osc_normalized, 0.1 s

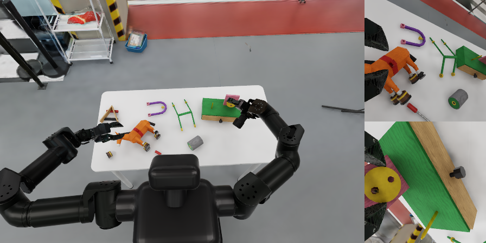R 650 -360 124, 64 27 -72, 28 79 55, 61. L 423 294 230, 45 -57 -69, -89 -26 -37, 33. Camera -96 -15 1280, 47 -2 -88, -3 -100 0

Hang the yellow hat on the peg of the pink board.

[0.000, -0.003, 0.000, 0.000, 0.000, 0.000, 0.58, 0.000, 0.000, 0.000, 0.000, 0.000, 0.000, 0.29]
